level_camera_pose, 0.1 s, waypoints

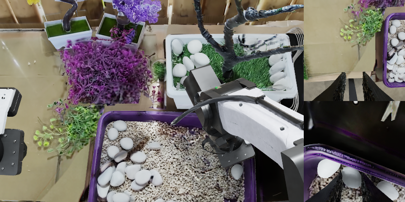R 173 743 274, 33 94 9, 29 -1 -96, 27. L -228 593 215, 12 93 36, 99 -10 -8, 26. Camera 762, 0 89 46, 100 0 0
R543686319533594509529499404027 L443648304512593536599490492026

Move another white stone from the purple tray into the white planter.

R541671316539592506537490407000 L443648304512593535599491492026
